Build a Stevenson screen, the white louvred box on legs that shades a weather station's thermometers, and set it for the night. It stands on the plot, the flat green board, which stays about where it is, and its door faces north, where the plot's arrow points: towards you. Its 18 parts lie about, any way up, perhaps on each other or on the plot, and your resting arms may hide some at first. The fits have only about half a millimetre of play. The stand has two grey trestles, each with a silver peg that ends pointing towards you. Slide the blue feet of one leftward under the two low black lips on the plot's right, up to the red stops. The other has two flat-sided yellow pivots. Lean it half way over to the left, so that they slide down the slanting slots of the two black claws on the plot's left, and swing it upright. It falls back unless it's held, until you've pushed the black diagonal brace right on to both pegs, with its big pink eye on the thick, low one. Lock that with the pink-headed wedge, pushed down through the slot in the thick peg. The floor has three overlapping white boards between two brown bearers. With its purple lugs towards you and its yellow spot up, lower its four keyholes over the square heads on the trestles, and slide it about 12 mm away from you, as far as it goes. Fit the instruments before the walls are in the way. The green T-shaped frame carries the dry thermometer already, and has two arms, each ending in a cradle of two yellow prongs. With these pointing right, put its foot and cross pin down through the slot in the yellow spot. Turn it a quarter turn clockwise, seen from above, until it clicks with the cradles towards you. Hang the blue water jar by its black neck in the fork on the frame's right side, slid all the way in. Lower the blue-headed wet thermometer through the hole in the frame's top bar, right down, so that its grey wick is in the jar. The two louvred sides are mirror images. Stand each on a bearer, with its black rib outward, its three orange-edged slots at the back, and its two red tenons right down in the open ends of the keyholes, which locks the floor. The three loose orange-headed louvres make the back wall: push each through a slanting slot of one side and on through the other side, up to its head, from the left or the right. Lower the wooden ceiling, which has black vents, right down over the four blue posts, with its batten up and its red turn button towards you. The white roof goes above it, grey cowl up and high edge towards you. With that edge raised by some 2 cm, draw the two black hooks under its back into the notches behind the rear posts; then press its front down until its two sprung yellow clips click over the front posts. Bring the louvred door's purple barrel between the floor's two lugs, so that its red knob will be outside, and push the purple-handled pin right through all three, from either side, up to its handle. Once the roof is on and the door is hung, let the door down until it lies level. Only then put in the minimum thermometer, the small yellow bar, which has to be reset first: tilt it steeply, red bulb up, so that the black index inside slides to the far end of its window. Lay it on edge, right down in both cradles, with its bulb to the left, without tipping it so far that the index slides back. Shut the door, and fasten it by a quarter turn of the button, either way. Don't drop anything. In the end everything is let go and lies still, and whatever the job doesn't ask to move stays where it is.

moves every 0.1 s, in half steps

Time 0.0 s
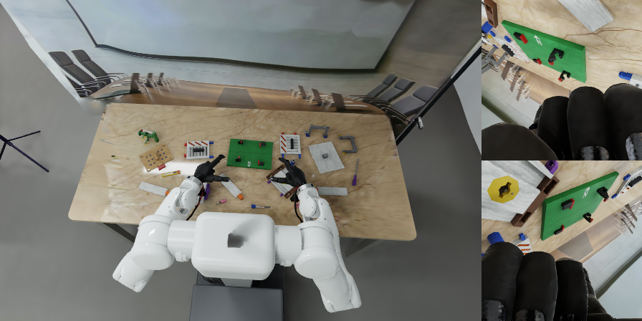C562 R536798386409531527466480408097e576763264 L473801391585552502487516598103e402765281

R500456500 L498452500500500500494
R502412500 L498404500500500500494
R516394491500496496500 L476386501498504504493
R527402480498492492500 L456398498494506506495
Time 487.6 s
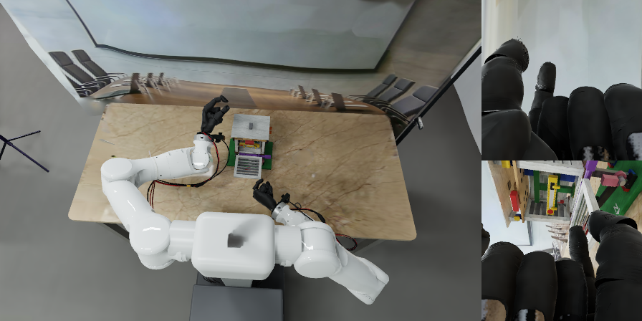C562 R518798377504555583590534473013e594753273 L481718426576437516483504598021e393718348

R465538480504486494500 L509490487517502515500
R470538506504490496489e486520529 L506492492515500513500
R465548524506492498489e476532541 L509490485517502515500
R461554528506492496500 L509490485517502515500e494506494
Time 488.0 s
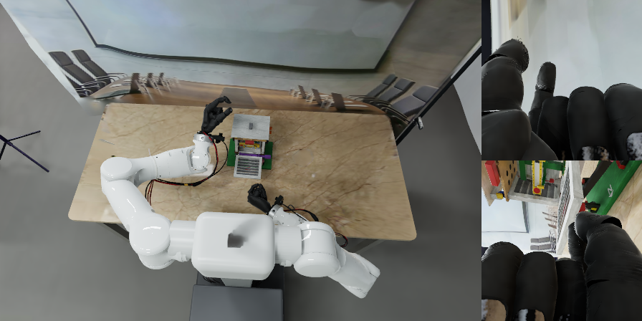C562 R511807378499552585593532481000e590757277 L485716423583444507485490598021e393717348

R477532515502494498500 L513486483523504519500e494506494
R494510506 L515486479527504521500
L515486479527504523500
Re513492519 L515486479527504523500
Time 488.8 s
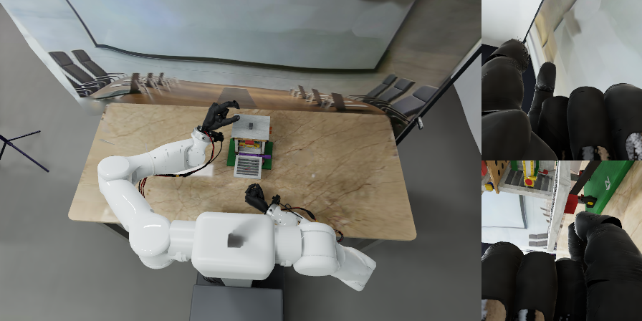C562 R509809379498552585593532483000e590758283 L493714412595476482504450586021e392714348

L507514484527502525505
Re511492517 L507520484527504525505
Re511492519 L505526486525502525500
L505528486525502525500
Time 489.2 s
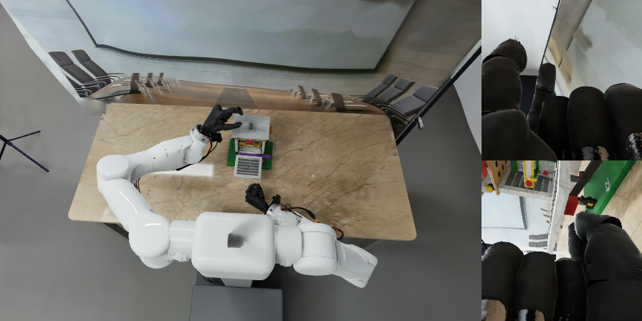C562 R509809379498552585593532482000e591757285 L495719407597498476517435574023e392713348

L503530486527502525500
L503530488527502525500
L503530486525502525500
Re507494514 L503530486527502525500e494500494
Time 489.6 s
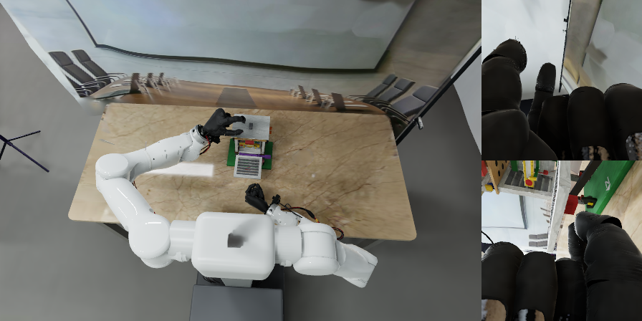C562 R509809379498552585593532482000e591757285 L497726403595521475532426559023e391711348

Re509492516 L503532486527502525500e494500496
L501530490525502523500
L499532490525504525500
L498534492527502525500
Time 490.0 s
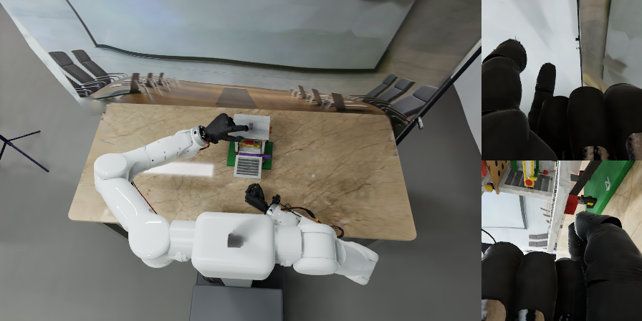C562 R509809379498552585593532483000e592756287 L498733400588542478547423543023e391710348

L494536496527502525500
L490538499525504525500
Re507494514 L486538503527502525500
Re507492516 L484540505527502525500
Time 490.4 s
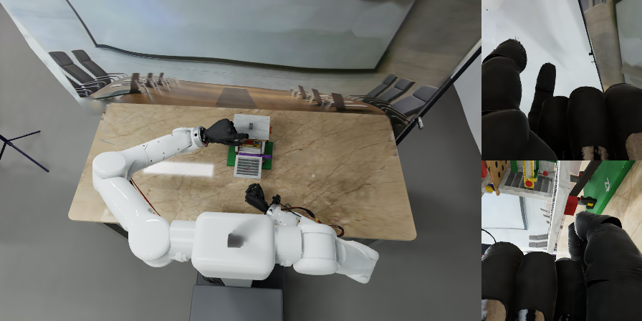C562 R509809379498552585593532482000e593756288 L497742398578561486562426526023e391707348

L480542507525502525500
L477544511525502525500
L475546511527504525500
L475546513527504525500
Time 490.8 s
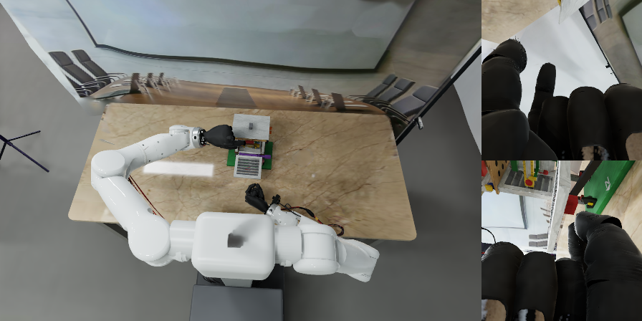C562 R509809379498552585593532483000e593756289 L493751399567574495574434512023e390705348

L475542513525502525500
L475542513525504525500
Re507494514 L469540516525504525500
Re507494516 L467540520527504527500
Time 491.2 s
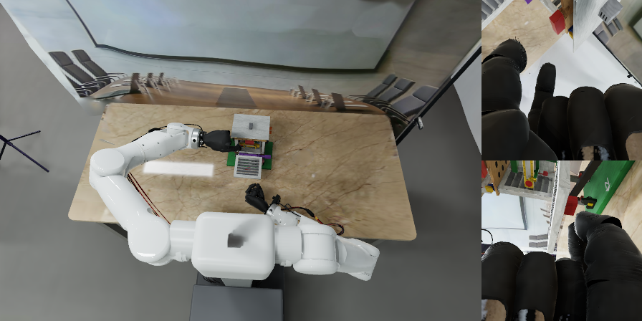C562 R509809379498552585593532482000e594755290 L486761402550586510587450496024e390703348

L465536522527504527500
L461534524525504525500
L457534526525506525500
L455534528525506525500
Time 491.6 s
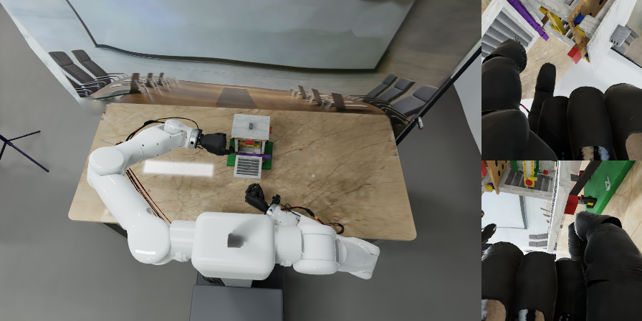C562 R509809379498552585593532483000e594755290 L478770406534591525594470484024e391700348

L456530532525506525500
L454530533525506527500
L458528530523504525500e498496498
Re505494514 L465522524519504519500e496500496
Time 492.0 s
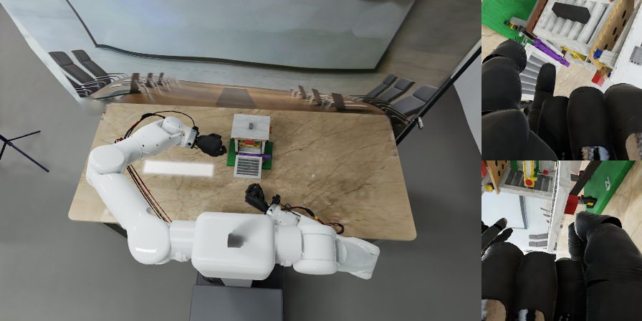C562 R509809379498552585593532482000e594755291 L469776412518590539597491476024e391698348

Re505494514 L473516520515502513500
L483508513508500508500
L484508509508500506500
L483508513510502507500
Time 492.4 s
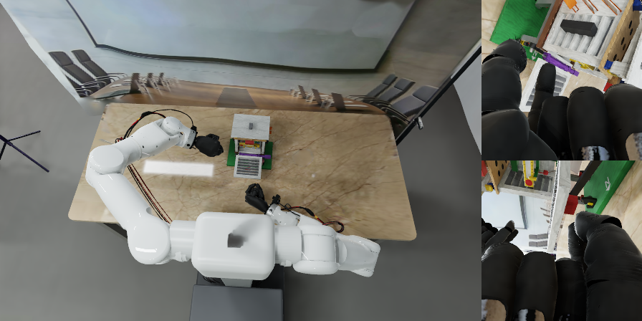C562 R509809379498552585593532483000e595754292 L466779414513588546597500474024e391698348

L482508509506502508500
L486506509506500506500
L490506509506500506500
L490506507506502506500
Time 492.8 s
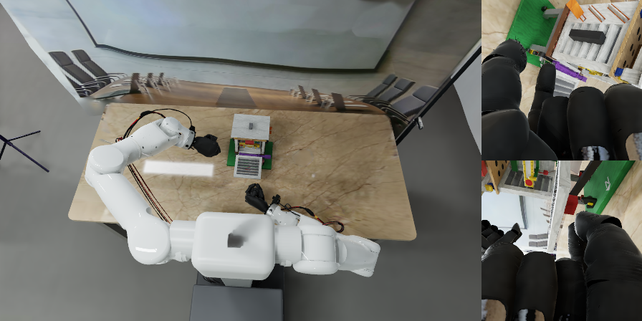C562 R509809379498552585593532483000e595754292 L462781416509587549596505473024e391698348

Re505494512 L492504506506502506500
Re505494514 L492504506506502504500
L498500504
hold
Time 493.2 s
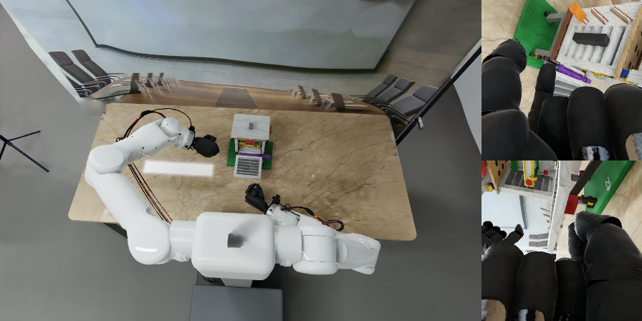C562 R509809379498552585593532483000e595753294 L461782417507585552596508472024e391697348

hold
hold
R503498520
R504498540
R502488540
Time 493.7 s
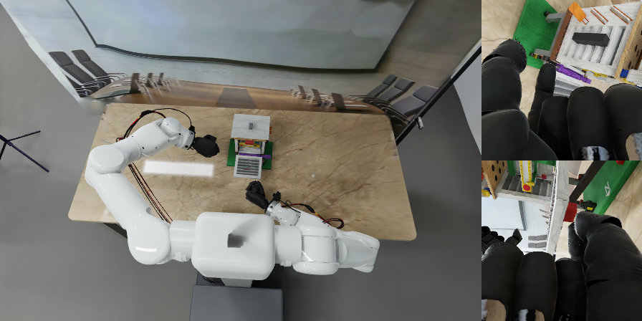C562 R510809384498553585593532482000e595753296 L461782417507585552596508472024e391697348

R502480532498500498500
R501470516494500500500
R500458506494500502500
R498450504492498500500
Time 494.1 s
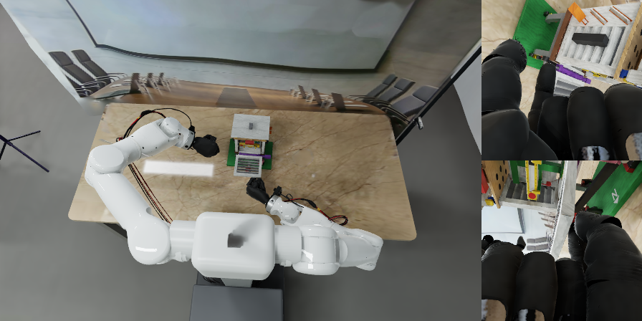C562 R510804386499557582593531480000e597750297 L461782417507585552596508472024e391697348

R496442508488498501500
R497430520486500503500
R497424526484500503500
R500424538484498503500
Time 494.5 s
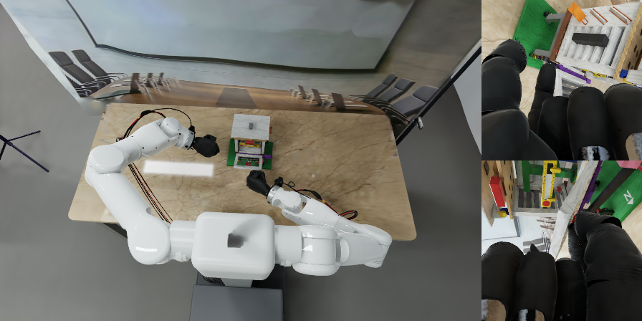C562 R511792390498568573593529476000e601745299 L461782417507585552596508472024e391697348

R501426548484498503500
R503434558484500503500
R503442560484500503500
R503458554488498503500
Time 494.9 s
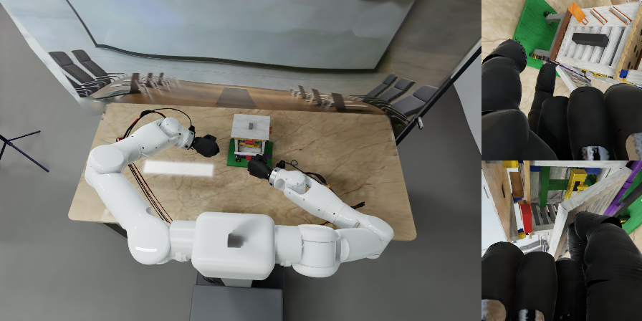C562 R512782400497577563592527472000e602742305 L461782417507585552596508472024e391697348

R502470544492498502500
R502482534492500500500
R499486520
R499490516498500502500
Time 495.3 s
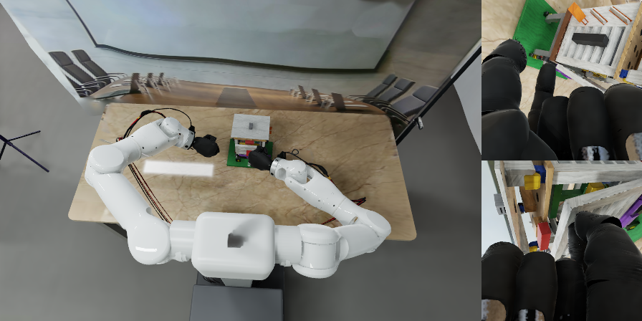C562 R512779406496580560592526471000e600742309 L461782417507585552596508472024e391697348

R499494516496500502500
R499492518
R499492512498500500500
R499496510
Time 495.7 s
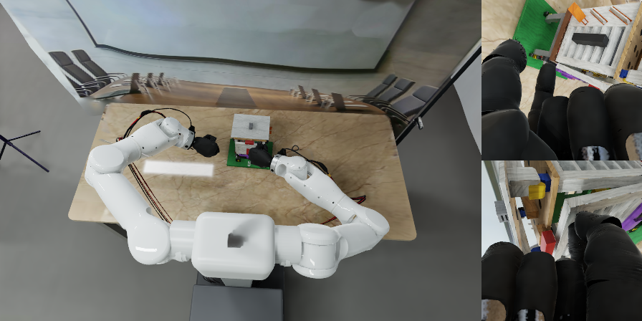C562 R513778409496582558592525470000e599742311 L461782417507585552596508472024e391697348

R499494512496498502500
R497494512
R499494514498500500500
R498496508
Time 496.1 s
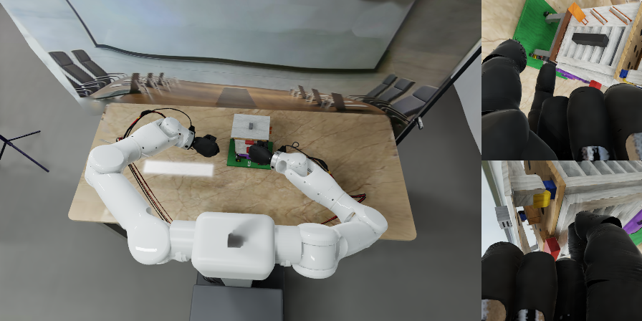C562 R513778411496583556592525470000e599742313 L461782417507585552596508472024e391697348

R498496504
R496496500
R496498500
R496498500
R496498500
R498496500
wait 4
R497498480
R494498462500500502500
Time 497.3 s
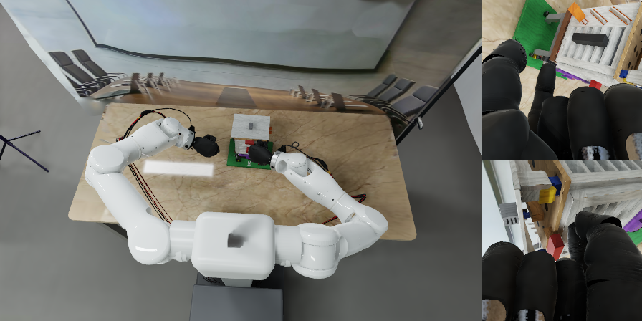C562 R512777409495583556592525470000e599742312 L461782417507585552596508472024e391697348

R496496456505506510514
R498490458509512516506
R498488460511514521500
R496484464515512525500
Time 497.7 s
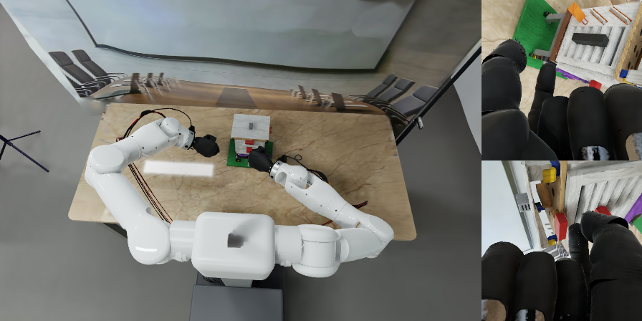C562 R511773402489577563585540466004e602742304 L461782417507585552596508472024e391697348

R494490472511510525507
R493496480509506526508
R493496490509504526500
R494500492507502524500
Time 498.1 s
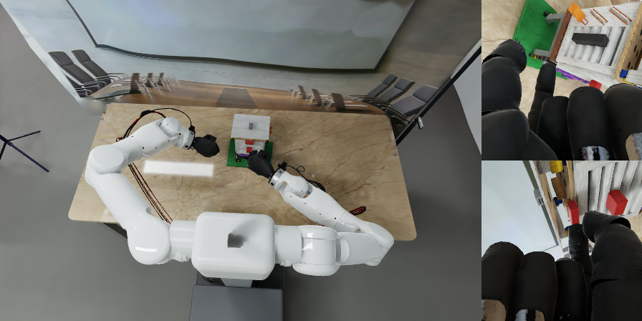C562 R510770399478568570574558467006e601745299 L461782417507585552596508472024e391697348

R494500494507502524500
R492500496507502526500
R490500499508500528500
R490502501510500528500
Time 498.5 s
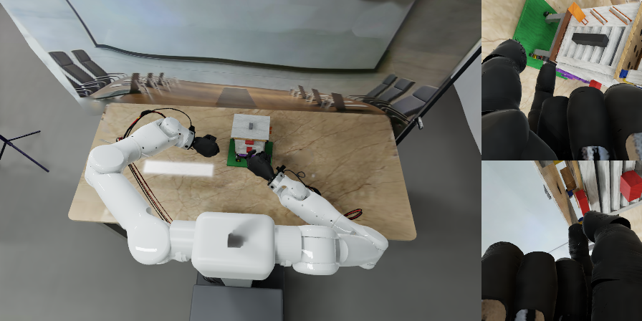C562 R508768399466557575561574472006e598749298 L461782417507585552596508472024e391697348

R492504502510502528505
R492504502507502526505
R492504506508500528505
R490504509508500530500
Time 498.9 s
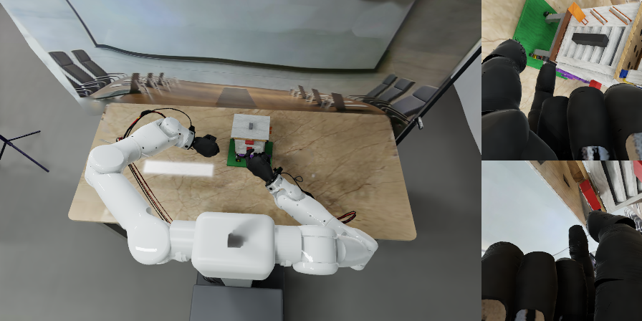C562 R506767400455543578544587478012e592756298 L461782417507585552596508472024e391697348

R491508513508502530500
R491510515510502532500
R491512517508500528500
R493514514505500522500
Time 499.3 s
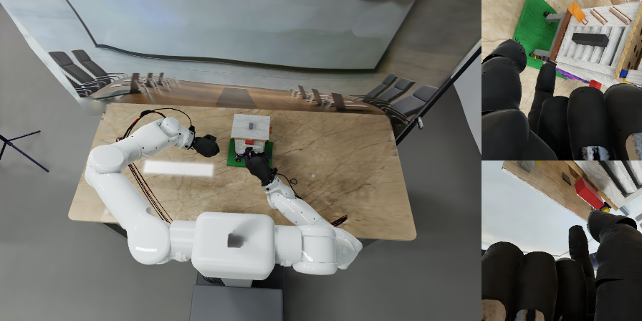C562 R503768402447527580524596483012e581763299 L461782417507585552596508472024e391697348

R497508514505502518500e452528499
R495506514505502516506e452526499
R497508514503502518506
R495510512503502518500
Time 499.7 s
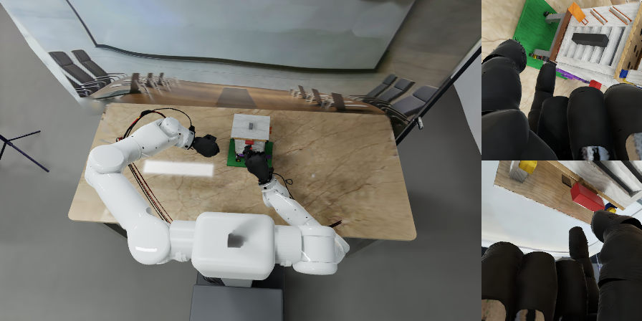C562 R502769405445517582511599487017e573768300 L461782417507585552596508472024e391697348

R496508508503500512500
R500504506
R502502504
hold
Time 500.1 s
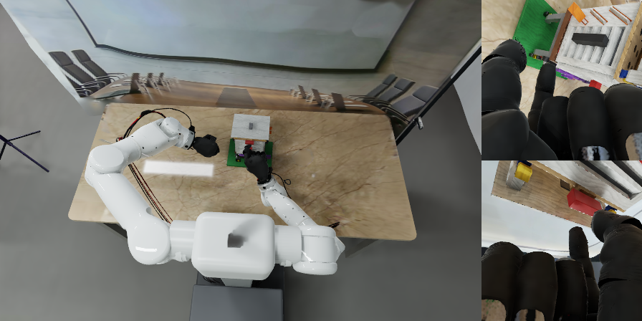C562 R502769406444514582508599488017e569769301 L461782417507585552596508472024e391697348

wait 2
R501500510
R503502520
R503502522502502500500
R503502518
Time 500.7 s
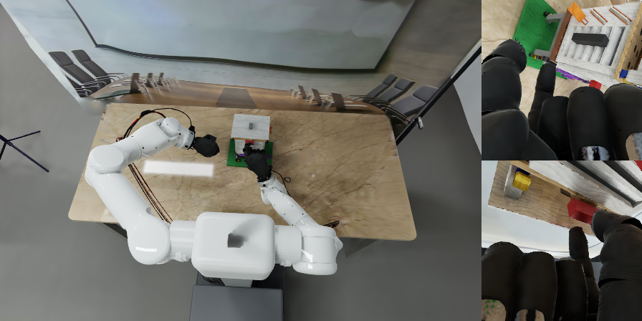C562 R502770409444514582508599489017e568769304 L461782417507585552596508472024e391697348

R503502516
R503500510
R498500508
R497500510
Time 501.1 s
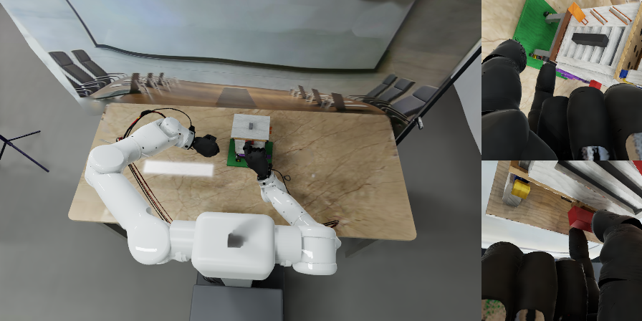C562 R502770411445514582508599489017e567769305 L461782417507585552596508472024e391697348

R492500506500500500493
R492500502500500500493
R494502500500500500486
R496502500500500500489
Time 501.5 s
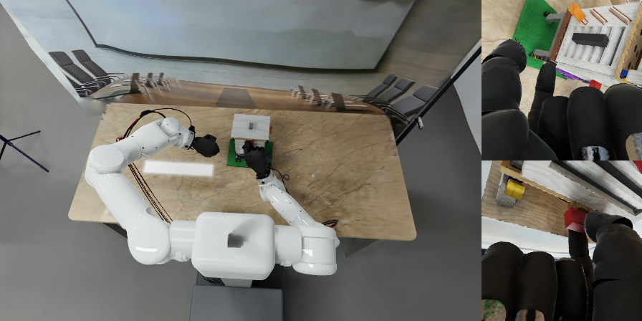C562 R501770412445513582507599489009e566769306 L461782417507585552596508472024e391697348

hold
hold
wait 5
R500502498499500484496
R500504498496500468496
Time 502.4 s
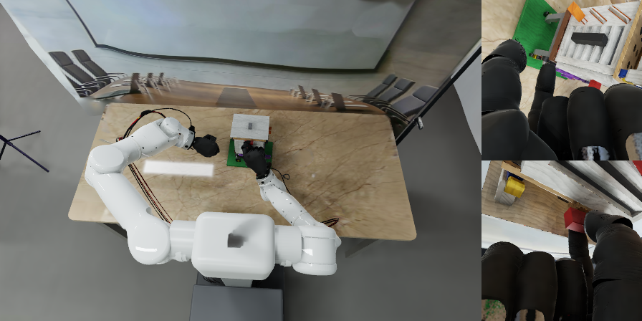C562 R501770412446518582515598488009e568768306 L461782417507585552596508472024e391697348

R504502500496500464496
R502502498496500464496
R502502498496500464496
R502502498496500464496
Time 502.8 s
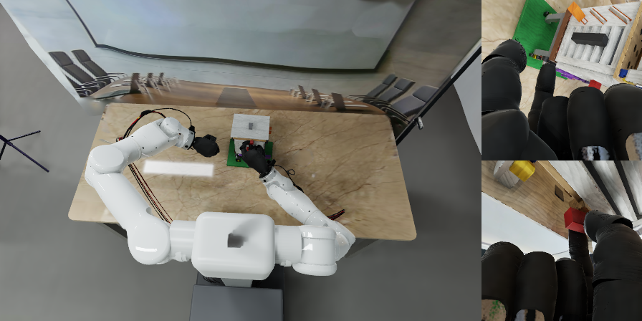C562 R501771412453534582541590486009e579763307 L461782417507585552596508472024e391697348

R502502498496500464496
R502502498494500464496
R502502498494500464496
R504502498496500464496
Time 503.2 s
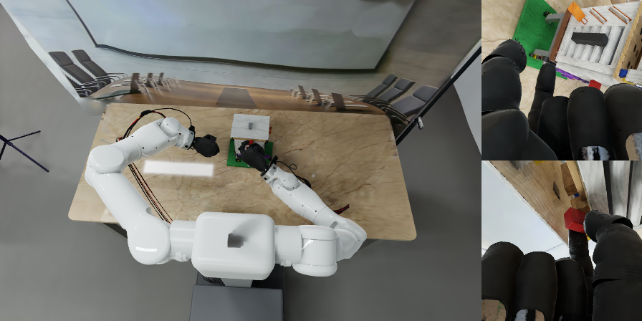C562 R501771412465547581563576483009e587757308 L461782417507585552596508472024e391697348

R504504498496500464496
R502504500496500464496
R502502500496500462496
R504504498494500462496
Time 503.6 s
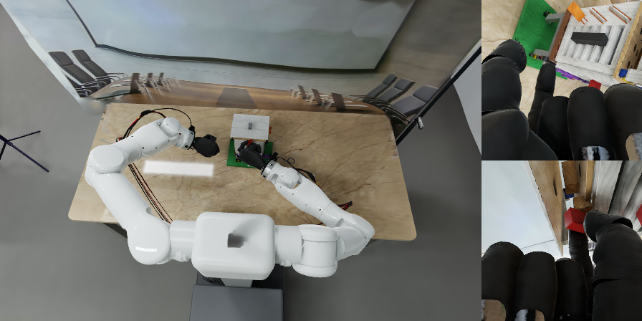C562 R501771412479557579581556481008e592752310 L461782417507585552596508472024e391697348

R506504498494500464496
R504504498496500464496
R504504498496500462496
R504504498496500462496
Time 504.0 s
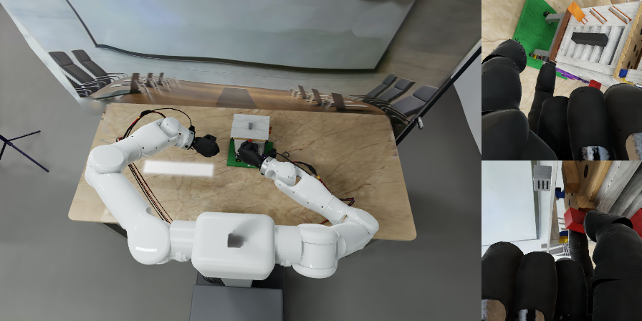C562 R502771412495563577593532480008e594748314 L461782417507585552596508472024e391697348

R504504498496500464496
R504504498496500464496
R504504498496500470496
R502504500497500476496
